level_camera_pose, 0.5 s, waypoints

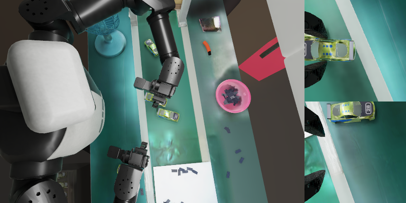R -49 883 -97, 6 100 -2, 24 0 97, 74. L 24 866 201, -11 99 4, 32 0 95, 51. Camera 948, 0 98 21, 100 0 0
R488721226506600498524500597074 L506716300489599504532500595051

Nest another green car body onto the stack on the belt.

R479722213514599497523500597074 L518717290490599504529499596009
